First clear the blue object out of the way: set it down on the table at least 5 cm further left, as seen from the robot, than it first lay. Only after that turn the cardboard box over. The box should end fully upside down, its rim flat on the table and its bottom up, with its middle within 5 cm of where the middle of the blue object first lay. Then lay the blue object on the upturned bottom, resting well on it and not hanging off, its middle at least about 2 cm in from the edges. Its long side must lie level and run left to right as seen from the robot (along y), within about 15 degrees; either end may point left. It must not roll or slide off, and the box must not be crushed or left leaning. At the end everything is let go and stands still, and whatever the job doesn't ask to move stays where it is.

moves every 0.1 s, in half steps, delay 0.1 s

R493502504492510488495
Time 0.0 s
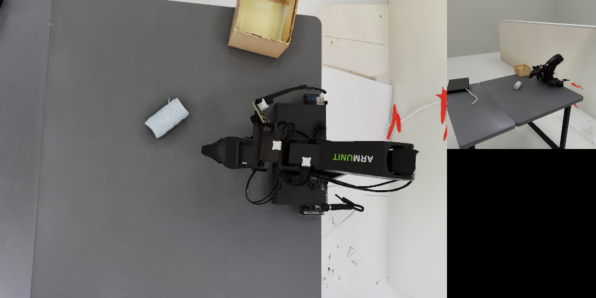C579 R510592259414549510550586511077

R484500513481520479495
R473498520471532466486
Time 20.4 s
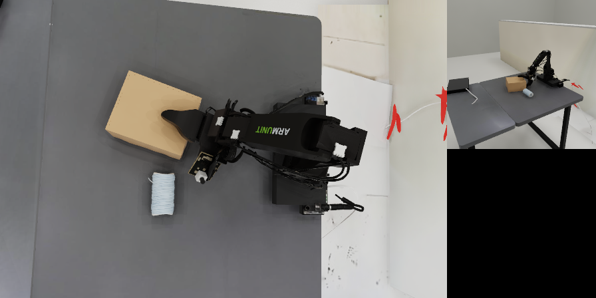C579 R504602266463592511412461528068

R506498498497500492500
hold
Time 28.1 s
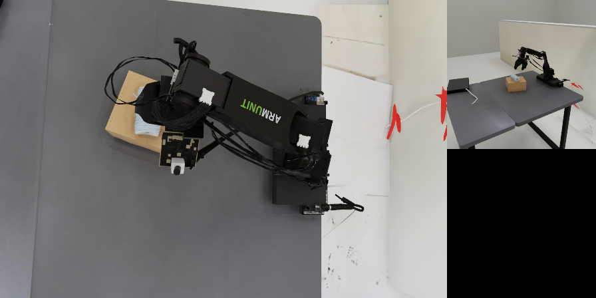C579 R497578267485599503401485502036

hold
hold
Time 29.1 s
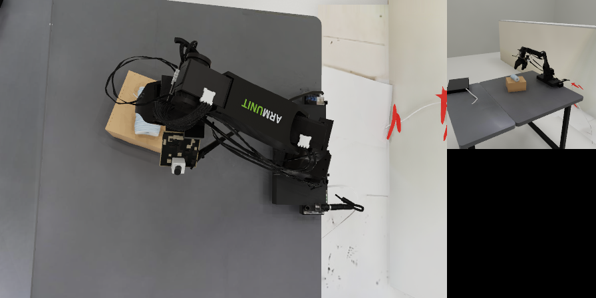C579 R498578267485599503401485502036

done
